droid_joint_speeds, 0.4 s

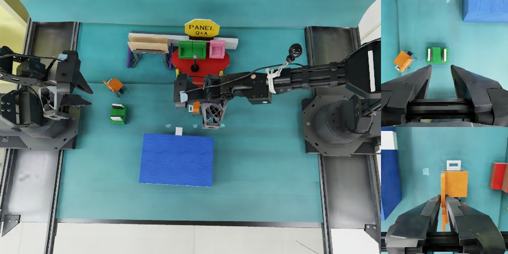R joints -5 12 16 0 48 -2, 30 -39 93, 2 23 -97, 100 -3 1, 4. L joints 12 -53 49 -8 64 13, 18 269 224, -2 -49 -87, -100 2 1, 25. Camera -205 1 869, 22 0 -97, 2 -100 0

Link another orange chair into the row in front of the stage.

[0.00, 0.00, 0.01, 0.00, -0.01, 0.00, 1.00, 0.00, 0.00, 0.00, 0.00, 0.00, 0.00, 0.62]
